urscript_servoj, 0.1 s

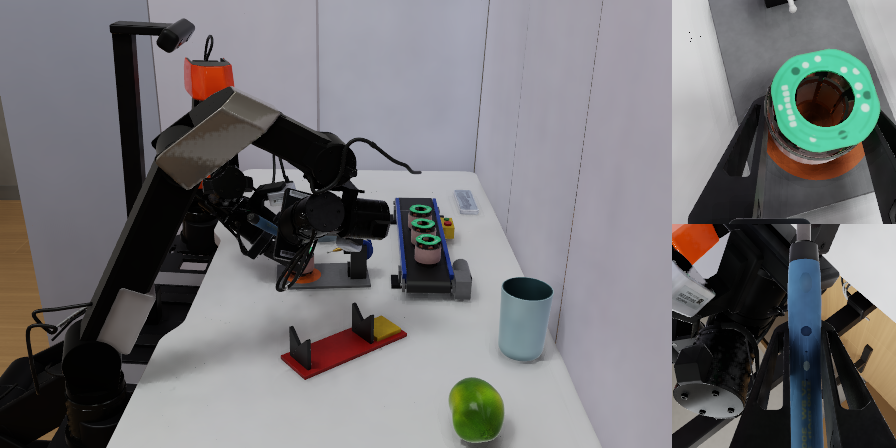R joints 19 115 -87 71 57 8, 231 -101 125, -39 76 -52, -12 -60 -79, 15. L joints -73 115 -56 -9 48 -41, 253 -12 35, 79 -13 -60, -19 -98 -3, 44. Camera 354 -1099 573, -3 92 -40, 100 4 0
servoj([0.3263, 1.9986, -1.5243, 1.2458, 1.0025, 0.1346]) # right
rq_move(215) # right
servoj([-1.2659, 2.0005, -0.9842, -0.1604, 0.8464, -0.7073]) # left
rq_move(136) # left

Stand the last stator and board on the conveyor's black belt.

servoj([0.3313, 1.9998, -1.5263, 1.2458, 0.9950, 0.1345]) # right
rq_move(255) # right
servoj([-1.2527, 1.9525, -0.9480, -0.2253, 0.7933, -0.6259]) # left
rq_move(167) # left
